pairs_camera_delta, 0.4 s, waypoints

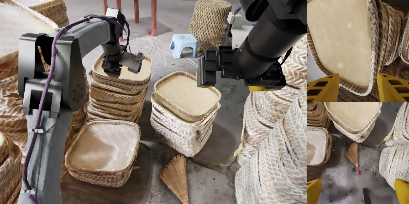R 164 -39 401, -1 35 94, 100 6 -1, 93. L -140 -137 737, -3 28 96, -22 93 -28, 46. Camera 786, 4 -74 -67

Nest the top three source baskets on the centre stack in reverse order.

R: position x=+0 y=+0 z=+0 | L: position x=-12 y=-4 z=-2 rotation rx=-0.4 ry=-1.1 rz=-1.9 grip=-1
